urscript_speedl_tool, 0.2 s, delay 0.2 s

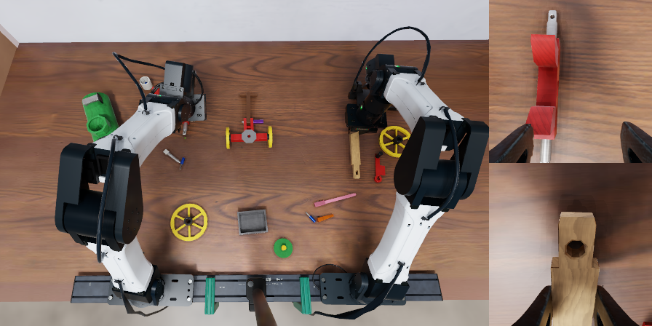R 320 757 371, 0 100 0, 100 0 -7, 23. L -153 707 421, 2 84 54, 100 -2 0, 57. Camera 794, 0 94 34, 100 0 0

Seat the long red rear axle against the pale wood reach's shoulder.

speedl(in_tool([0.000, 0.000, 0.000, 0.00, 0.00, 0.00]), a=5) # right
rq_move(234) # right
speedl(in_tool([-0.005, -0.030, 0.005, 0.03, 0.09, 0.02]), a=5) # left
rq_move(98) # left
